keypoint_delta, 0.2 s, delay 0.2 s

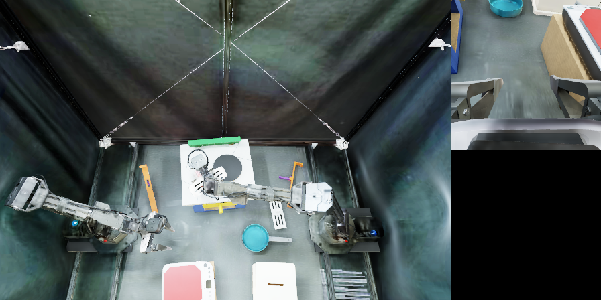R -76 1067 399, -34 81 48, -82 -1 -57, 45. L -192 1125 168, 79 59 -17, -10 -16 -98, 61. Camera 1238, 2 90 45, 100 -2 0

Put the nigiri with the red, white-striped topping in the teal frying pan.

R501496501462500474536501525 L500500500500500500500500500
